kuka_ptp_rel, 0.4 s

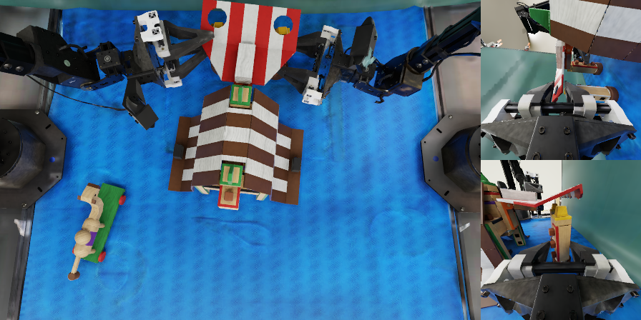R joints -37 30 52 -22 -82 3, 201 -76 70, 27 96 -2, 96 -27 0, 45. L joints 31 7 57 17 -65 77, 173 70 164, 26 -97 2, -8 -4 -100, 20. Camera -138 9 678, 20 0 -98, 1 -100 0

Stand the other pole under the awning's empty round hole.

R: PTP_REL {A1 0.51, A2 0.18, A3 -0.61, A4 0.47, A5 0.43, A6 0.08}
R: GRIP(0.0)
L: GRIP(18.7)
